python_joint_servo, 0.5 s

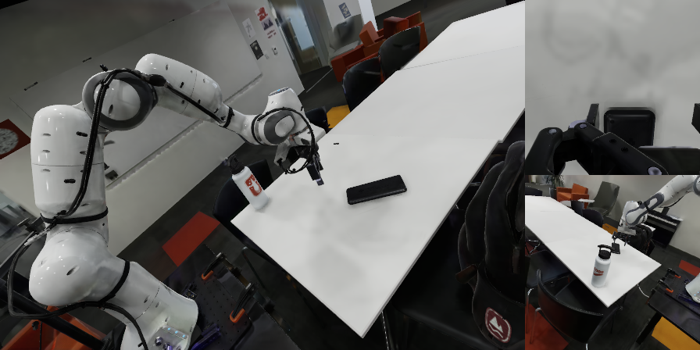R joints -5 38 2 -105 -3 144 50, 642 -31 129, 0 0 -100, 78 62 0, 83. Camera 195 -604 615, 36 82 -44, 68 -56 -48
arm.servo_j([-0.084, 0.666, 0.033, -1.836, -0.051, 2.511, 0.871])
arm.gripper.move(0.083)

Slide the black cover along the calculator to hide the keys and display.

arm.servo_j([-0.082, 0.674, 0.032, -1.826, -0.055, 2.510, 0.871])
